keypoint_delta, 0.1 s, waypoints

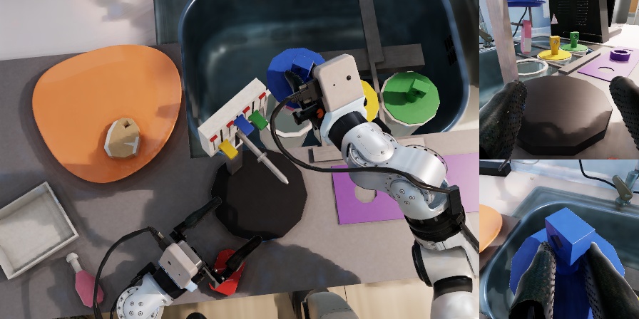R 85 644 291, -44 39 81, 88 3 46, 20. L -10 726 101, 74 -4 67, 67 0 -74, 69. Camera 803, 0 97 26, 100 0 0

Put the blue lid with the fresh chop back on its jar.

R500536499510498507490498497 L500500501504498496498498503
